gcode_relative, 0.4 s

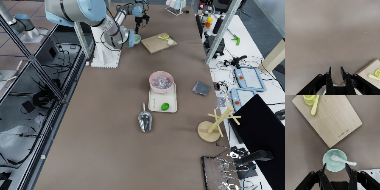R 280 273 134, -15 1 -99, -10 -100 0, 70. L 285 507 163, 1 0 -100, 99 -10 1, 36. Camera 425 -1130 1004, -4 57 -82, 100 7 0

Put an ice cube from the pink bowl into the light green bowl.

M2
